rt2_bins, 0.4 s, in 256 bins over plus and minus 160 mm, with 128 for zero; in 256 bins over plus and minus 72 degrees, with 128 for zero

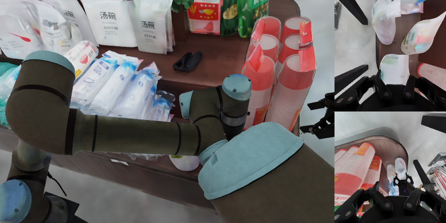R 473 -391 365, 16 69 -71, -97 22 0, 87. L 431 -190 196, 0 0 -100, 100 0 0, 71. Camera -16 -232 980, 54 32 -78, 33 -93 -16

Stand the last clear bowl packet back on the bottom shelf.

0 126 120 132 128 128 128 0 131 128 112 128 128 128 154
